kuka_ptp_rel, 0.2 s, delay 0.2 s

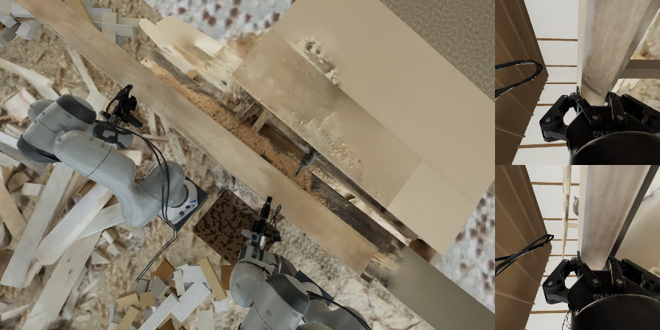R joints 91 44 0 -140 -109 90 94, 249 38 27, 94 34 -3, -2 -1 -100, 53. L joints 90 49 -1 -120 -110 96 80, 245 944 26, 94 35 -4, -3 -2 -100, 53. Camera 196 127 1094, 11 9 -99, 63 -78 0

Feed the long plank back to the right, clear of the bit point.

R: PTP_REL {A1 0.01, A2 -0.05, A3 0.06, A4 -0.41, A5 0.07, A6 -0.17, A7 0.30}
R: GRIP(12.9)
L: PTP_REL {A1 0.11, A2 -0.01, A3 0.01, A4 -0.43, A5 0.05, A6 -0.43, A7 0.52}
L: GRIP(12.5)
